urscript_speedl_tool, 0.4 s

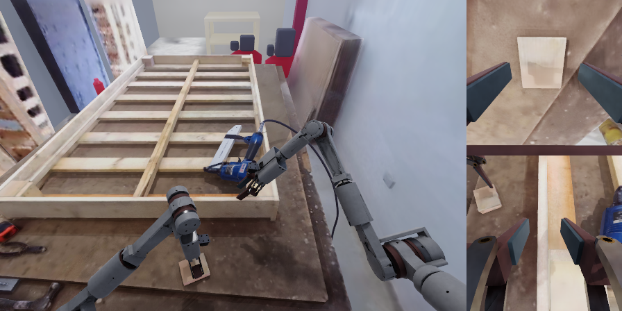R 22 580 501, -60 80 1, 1 -1 100, 41. L -123 689 309, 0 100 0, 38 0 -92, 78. Base. Head 0 40. Camera 743, 0 64 77, 100 1 0

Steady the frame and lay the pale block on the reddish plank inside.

speedl(in_tool([-0.008, -0.001, 0.071, 0.01, 0.02, -0.02]), a=5) # right
rq_move(118) # right
speedl(in_tool([-0.007, -0.003, 0.029, 0.00, 0.02, 0.02]), a=5) # left
rq_move(0) # left
set_base([0.000, 0.000, 0.000])
set_head([0.00, 0.00])
